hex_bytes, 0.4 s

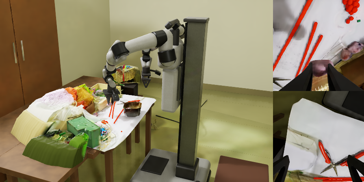R 70 694 2048, 0 100 0, -1 0 -100, 89. L -174 733 1770, -12 98 12, -92 -7 -38, 21. Camera 831, 0 34 94, 100 0 0

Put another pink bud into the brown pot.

80080080080080080000378027875390A953C5DEA7
